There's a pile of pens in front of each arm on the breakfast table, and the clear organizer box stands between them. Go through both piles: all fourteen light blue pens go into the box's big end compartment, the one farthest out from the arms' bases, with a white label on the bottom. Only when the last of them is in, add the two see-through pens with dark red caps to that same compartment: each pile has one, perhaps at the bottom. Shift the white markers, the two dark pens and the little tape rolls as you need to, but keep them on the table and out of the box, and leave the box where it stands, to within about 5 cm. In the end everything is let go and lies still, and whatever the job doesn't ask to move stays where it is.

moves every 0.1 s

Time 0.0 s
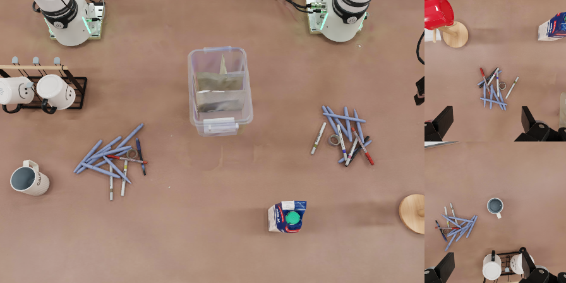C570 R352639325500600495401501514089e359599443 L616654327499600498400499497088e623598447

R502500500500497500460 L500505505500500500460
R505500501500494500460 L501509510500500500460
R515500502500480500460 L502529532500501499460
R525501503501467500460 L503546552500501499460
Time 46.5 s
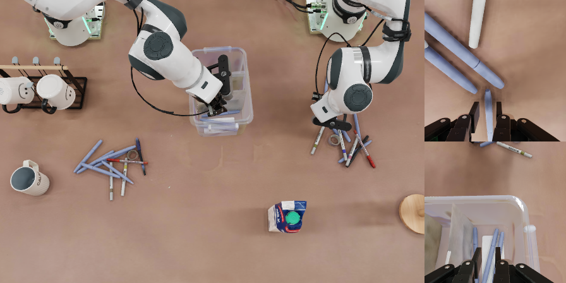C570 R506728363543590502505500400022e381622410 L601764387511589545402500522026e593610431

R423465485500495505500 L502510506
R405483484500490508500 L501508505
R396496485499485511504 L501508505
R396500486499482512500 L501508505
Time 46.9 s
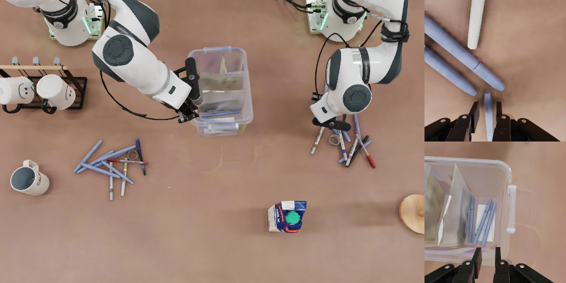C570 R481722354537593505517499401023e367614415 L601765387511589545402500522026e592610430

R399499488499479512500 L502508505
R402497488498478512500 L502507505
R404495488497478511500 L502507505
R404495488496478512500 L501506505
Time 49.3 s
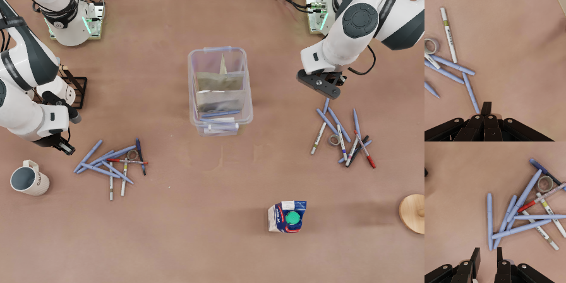C570 R387733331502600501582499443026e344607427 L583723381507598520416495554000e637597454

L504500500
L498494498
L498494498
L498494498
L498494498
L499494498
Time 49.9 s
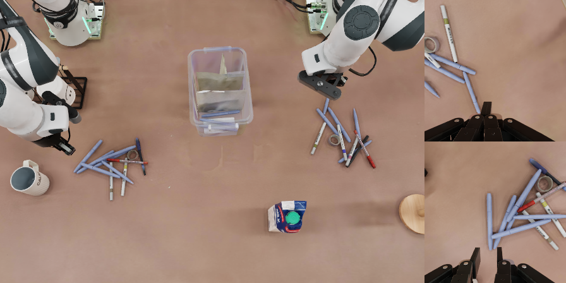C570 R387733331502600501582499443026e344607427 L583723381507598520416495554000e637597454

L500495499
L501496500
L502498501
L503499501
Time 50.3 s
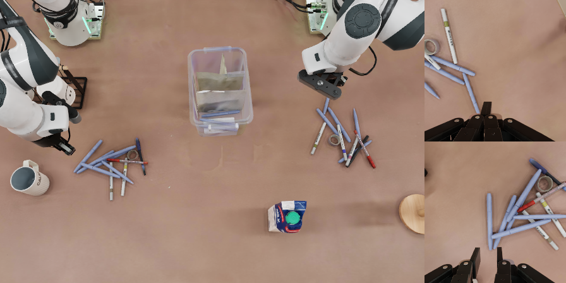C570 R387733331502600501582499443026e344607427 L582722381506598519416495555000e638598454

L503500501
L503500500
L502500500
hold
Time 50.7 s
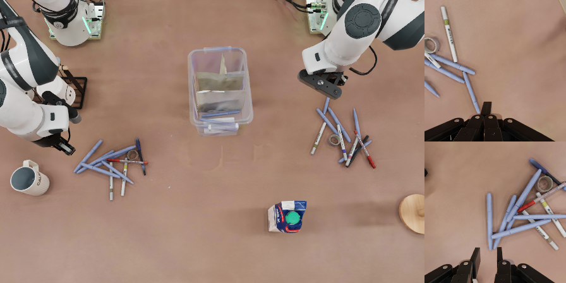C570 R387733331502600501582499443026e344607427 L583722381507598520416495554000e638598454

hold
hold
hold
hold
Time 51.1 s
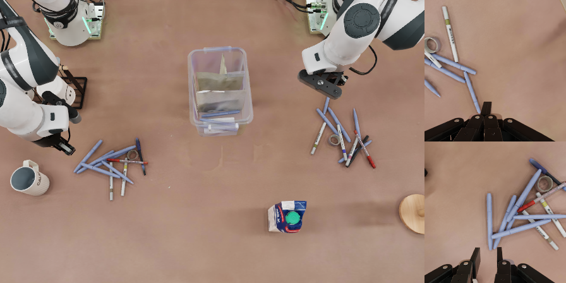C570 R387733331502600501582499443026e344607427 L583722381508598519416496554000e638598454

L504503500501499499526
L509506500502497497526
L526520501508492493524
L541533502514486489512
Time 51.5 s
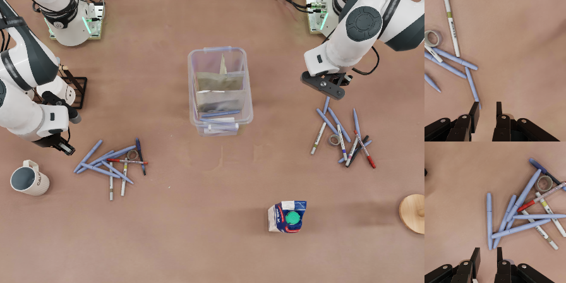C570 R387733331502600501582499443026e344607427 L587724382509597523414496550025e636598453

L551547501518483487500
L552557498520482487500
L539563493515488488500
L528567489509494489500
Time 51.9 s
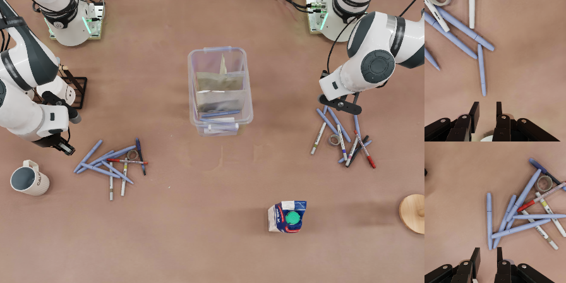C570 R387733331502600501582499443026e344607427 L600736385511590542406496533026e620598446

L517568488504499491500
L510568490502501494500
L507557492501501497500
L507545492
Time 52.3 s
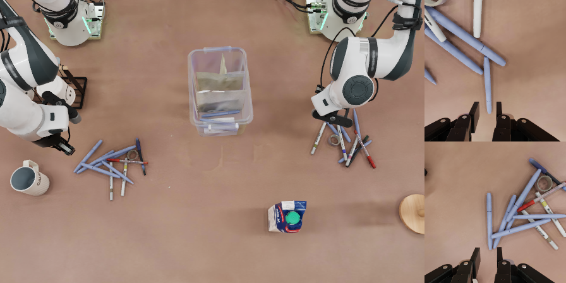C570 R387733331502600501582499443026e344607427 L602752385517588544406502533026e598605437

L506530492
L505519492
L503513493500500503500
L502512495500500503500
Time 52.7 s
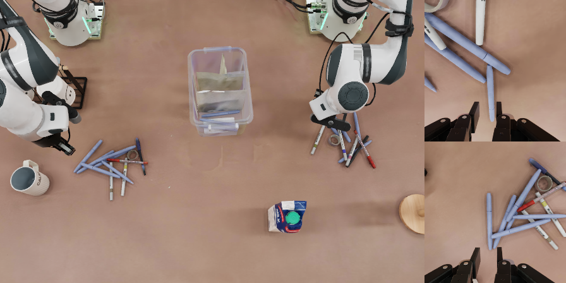C570 R387733331502600501582499443026e344607427 L602755383519588544406503534026e593608435

L503514498500500503500
L503517500500499503500
L506522503
L507527506
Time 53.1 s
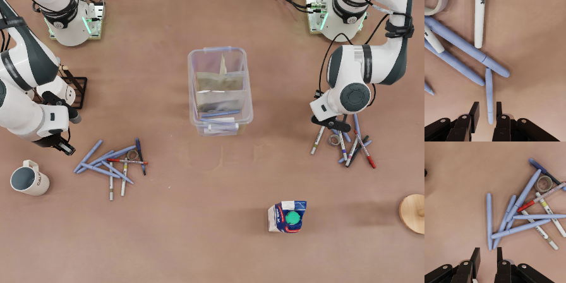C570 R387733331502600501582499443026e344607427 L602757383517588545405502533026e593608434

L507528508
L508528510
L508523508
L507519506
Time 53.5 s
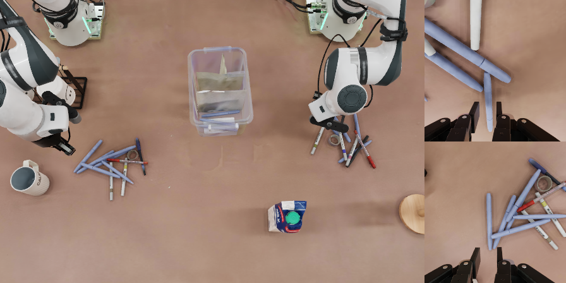C570 R387733331502600501582499443026e344607427 L603761385518588545406502533026e590610432

L506516504
L505514504
L505514504
L506514504
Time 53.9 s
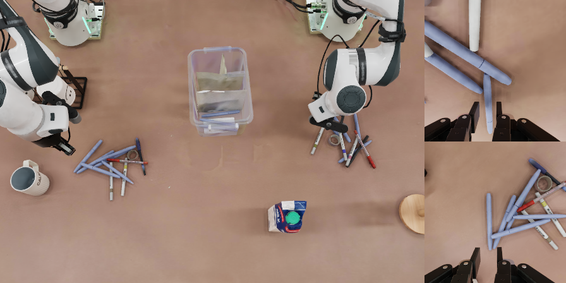C570 R387733331502600501582499443026e344607427 L603762385518588545406502533026e589611432

L506514504
L506514504
L506513504
L506512504
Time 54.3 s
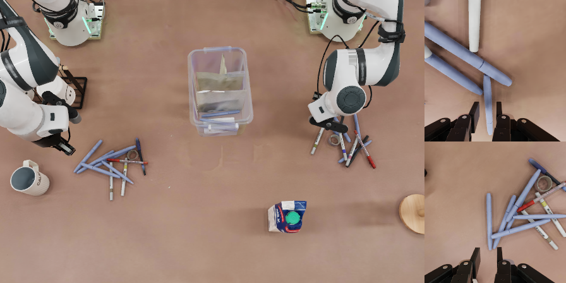C570 R387733331502600501582499443026e344607427 L603763385518588545406502533026e589611431

L506512504
L505512504
L506510504
L504507503
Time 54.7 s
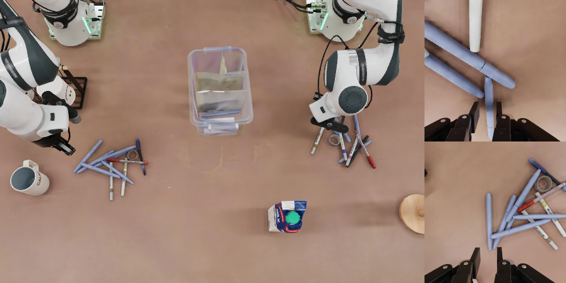C570 R387733331502600501582499443026e344607427 L604765386516588545405501533026e588612431

L502503501
hold
hold
hold
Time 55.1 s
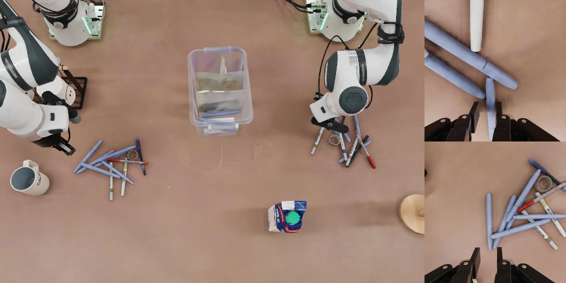C570 R387733331502600501582499443026e345607427 L605766386516588545406501533026e588612430

R501500503499500501500 L499500500500500500474
R503500505498500502500 L499501500500500500474
R509503516493500506500 L499501500500500500475
R515506527488500510500 L500501500500500500491
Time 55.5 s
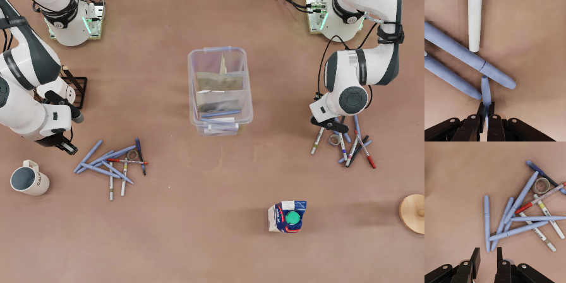C570 R390733332502600500582498442026e346607427 L604765386516588545406500533008e588612430

R518517539482500515500 L501500500500500500491
R514527548478499520500 L501500500500500500491
R507537546479499520500 L501495500
R503542540481499516500 L501490500
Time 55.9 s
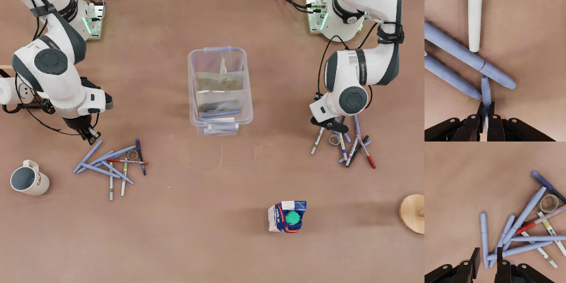C570 R398743343487598482581500442026e355604430 L604765386516588545406500533008e589612431

R497544524487499510500 L501480502495500502491
R496545512492499504500 L502470504490500504491
R498539504497499500500 L502448507486501505491
R502529502 L496449514489500506491
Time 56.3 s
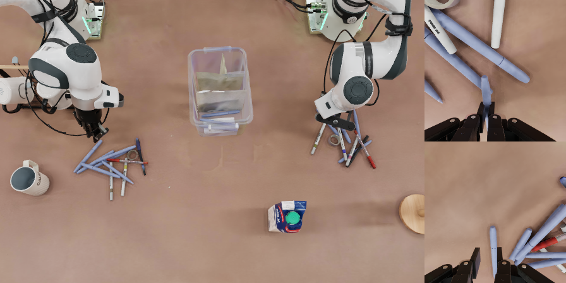C570 R396754348478594474581502441026e358607425 L609759383520591536407506536008e596607436

R505524500501498497500 L486435521488498511491
R506514498500498497500 L472426518490504512491
R505508498499498498500 L463414509491510512491e656489555
R505504499499497499500 L440403497492522514491
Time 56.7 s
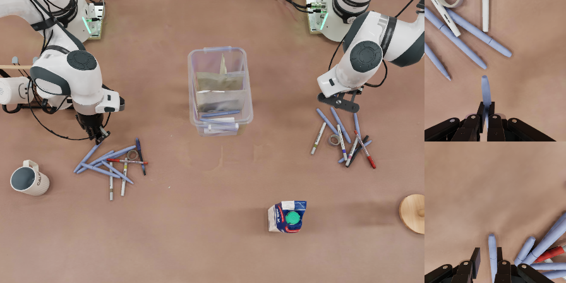C570 R396759348480595476580502441026e356610421 L603741386516595527410503543008e626598448

R504502500498497499500 L428398484490531513491
R503504500498497499500 L425408474489539510491
R502506500 L424421468489544507491
R501512500 L424449466490547505491
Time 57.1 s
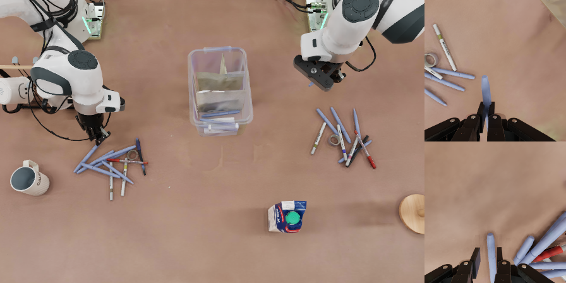C570 R396759347479594474581502442026e356610420 L577716381507599513433495574008e644599454

R501517498 L425470464490548504491
R502518498 L427486463492547504491
R503517498 L427495461493545505491
R504513499 L442498464495535504491
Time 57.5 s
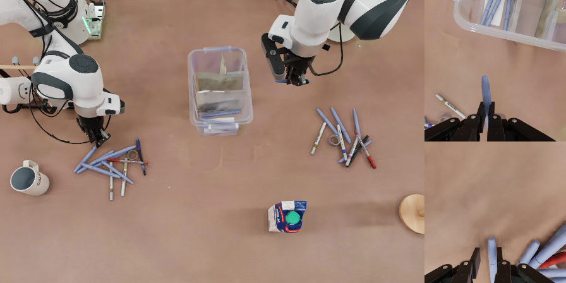C570 R395763347479594474581502442026e355612417 L554711374500600503478497597008e634598449

R504509499 L457497468496526502491
R504506499 L476495476497514499491
R504504499 L489493483498507499491
R504504500 L496492488
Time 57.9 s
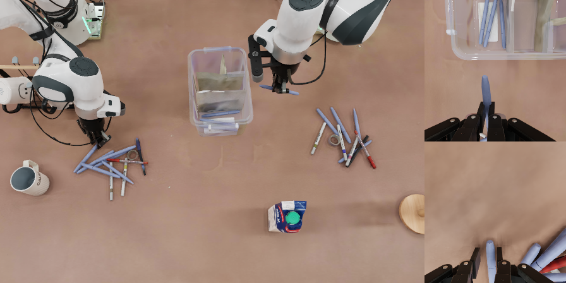C570 R395765346480594474581501442026e354614415 L546712369500600500495500600008e622597448

R503504500 L498492492
R503504501 L499492494
R503504501 L499492494
R503503501 L498493496
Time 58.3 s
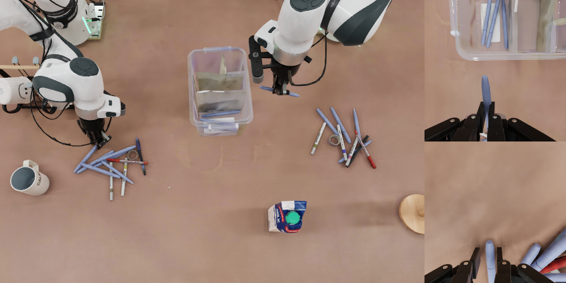C570 R395765346480594474581501442026e354614415 L546711367500600500495500600008e622597448

R503503501 L498494499
R503503501 L500497501
R503503502 L501499502
R503503502 L502500502
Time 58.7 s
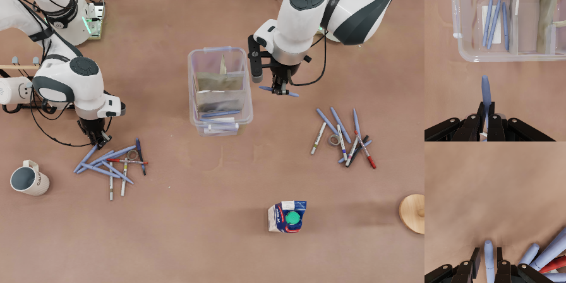C570 R396765346480594473582501443026e354614415 L545710367500600500495500600008e622597448

R502503502 L502500501
R502503503
R501503503
R501503503
R501503503
R501503503 L495500500
R501503503 L491500500
